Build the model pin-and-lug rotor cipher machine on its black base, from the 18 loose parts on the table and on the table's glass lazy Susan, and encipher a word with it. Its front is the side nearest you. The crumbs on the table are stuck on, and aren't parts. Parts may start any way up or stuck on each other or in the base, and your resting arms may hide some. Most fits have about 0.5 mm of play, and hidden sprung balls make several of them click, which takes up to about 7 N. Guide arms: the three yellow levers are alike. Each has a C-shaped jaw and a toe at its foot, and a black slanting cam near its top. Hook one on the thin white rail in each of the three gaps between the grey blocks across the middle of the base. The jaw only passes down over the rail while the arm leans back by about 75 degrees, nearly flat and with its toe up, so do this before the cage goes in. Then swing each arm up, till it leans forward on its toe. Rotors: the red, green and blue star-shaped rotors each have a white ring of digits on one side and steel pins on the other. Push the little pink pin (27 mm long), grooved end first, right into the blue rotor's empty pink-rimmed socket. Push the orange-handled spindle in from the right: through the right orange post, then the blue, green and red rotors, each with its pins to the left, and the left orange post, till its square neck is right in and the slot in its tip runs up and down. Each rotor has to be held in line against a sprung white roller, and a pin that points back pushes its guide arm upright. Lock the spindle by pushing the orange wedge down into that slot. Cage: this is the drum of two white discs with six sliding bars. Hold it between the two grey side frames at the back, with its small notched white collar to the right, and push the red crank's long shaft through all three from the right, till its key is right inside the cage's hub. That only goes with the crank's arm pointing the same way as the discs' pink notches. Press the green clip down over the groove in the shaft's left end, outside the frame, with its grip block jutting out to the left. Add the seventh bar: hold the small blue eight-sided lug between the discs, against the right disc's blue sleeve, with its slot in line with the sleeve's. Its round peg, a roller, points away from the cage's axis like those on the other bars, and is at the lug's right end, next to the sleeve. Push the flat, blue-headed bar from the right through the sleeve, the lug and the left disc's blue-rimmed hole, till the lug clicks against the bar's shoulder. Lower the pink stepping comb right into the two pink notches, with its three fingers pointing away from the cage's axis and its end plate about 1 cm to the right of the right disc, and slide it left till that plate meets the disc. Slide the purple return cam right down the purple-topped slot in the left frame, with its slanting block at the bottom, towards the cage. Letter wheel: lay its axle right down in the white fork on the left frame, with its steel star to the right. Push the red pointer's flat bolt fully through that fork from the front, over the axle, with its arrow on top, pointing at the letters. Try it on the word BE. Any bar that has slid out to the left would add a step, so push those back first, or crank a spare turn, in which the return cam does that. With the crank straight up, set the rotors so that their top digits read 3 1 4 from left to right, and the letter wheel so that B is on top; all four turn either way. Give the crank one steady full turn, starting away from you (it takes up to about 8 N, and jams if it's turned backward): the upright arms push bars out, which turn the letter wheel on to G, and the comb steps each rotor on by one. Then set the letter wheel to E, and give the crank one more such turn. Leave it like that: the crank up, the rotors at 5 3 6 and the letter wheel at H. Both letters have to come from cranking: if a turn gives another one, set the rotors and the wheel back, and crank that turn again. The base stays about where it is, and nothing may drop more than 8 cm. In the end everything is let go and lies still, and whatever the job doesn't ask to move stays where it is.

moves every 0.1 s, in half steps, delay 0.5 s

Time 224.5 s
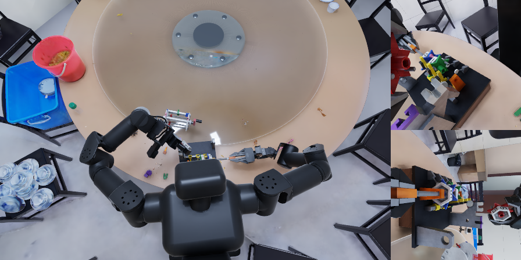C571 R548788308404526491491500600014e624709283 L488757314557578476453556568083e396712295

L509520472523526519490
L509524472523526519490e541460537
L507526470525526519490e545458535
L499530476525526519490
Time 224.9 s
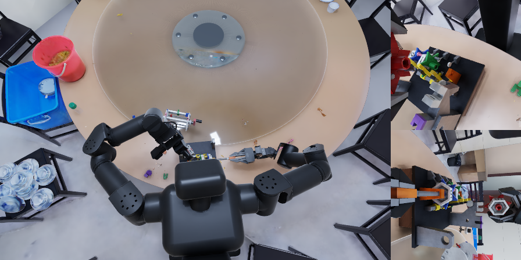C571 R548788308404526491491500600014e624709283 L491760309541589481461536585083e401706303

L501530476518522515490
L501528482514516512490
L500514488506508508490e522482511
L500512494504504504490e514482508
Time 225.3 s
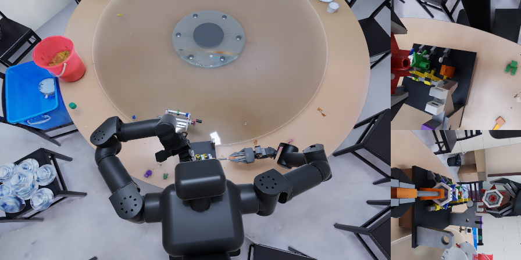C571 R548788308404526491491500600014e624709283 L493765304526596492474515595083e409701309

L500514500504504504490
L498516494502504504490
L500514498502504502490
L500512496502504502490
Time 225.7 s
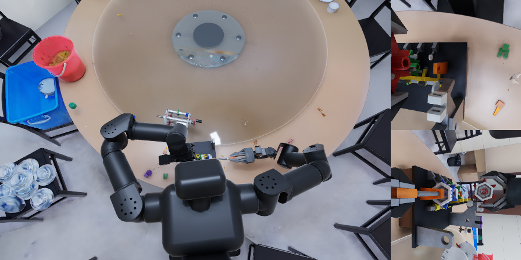C571 R548788308404526491491500600014e624709283 L493770300516599501486501599083e417698314

L500512496
L500514498502502502490
L500510498e508490504
L500504496e506488504
